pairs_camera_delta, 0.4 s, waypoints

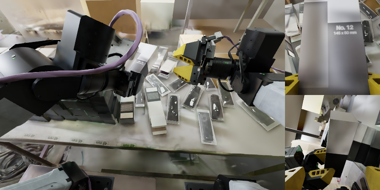R 104 -95 389, -93 -21 31, 21 38 90, 72. L -40 -53 392, 41 -13 90, 87 36 -34, 57. Camera 550, -4 -63 -78

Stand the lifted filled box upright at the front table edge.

R: position x=+0 y=+0 z=+0 rotation rx=+0.0 ry=-0.1 rz=+0.0 grip=-1 | L: position x=+17 y=-9 z=-2 rotation rx=+7.0 ry=+3.3 rz=-1.1 grip=-5
